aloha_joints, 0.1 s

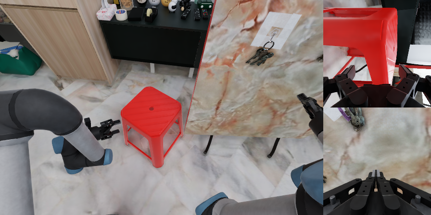R joints -241 -82 135 -209 -31 23, 522 -479 312, 98 0 -21, -14 -72 -68, 1. L joints -168 -33 128 -235 -148 -54, 490 276 -4, 57 -75 -34, 20 -27 94, 85. Camera 145 2 750, 55 5 -83, 10 -100 0
[-2.930, -0.573, 2.235, -4.093, -2.587, -0.938, 1.00, -4.202, -1.429, 2.351, -3.644, -0.544, 0.410, 0.02]

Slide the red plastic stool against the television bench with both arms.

[-2.930, -0.573, 2.235, -4.093, -2.587, -0.938, 1.00, -4.078, -1.537, 2.461, -3.503, -0.662, 0.315, 0.00]
